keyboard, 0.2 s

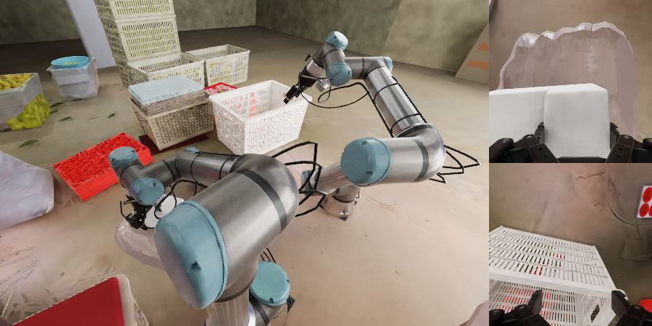R 220 426 980, -38 86 33, -65 0 -76, 87. L -345 696 492, 0 100 0, -40 1 -92, 76. Camera 846, 1 64 77, 100 -1 0

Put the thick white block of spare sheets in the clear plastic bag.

L> d2 f31 s3 x40
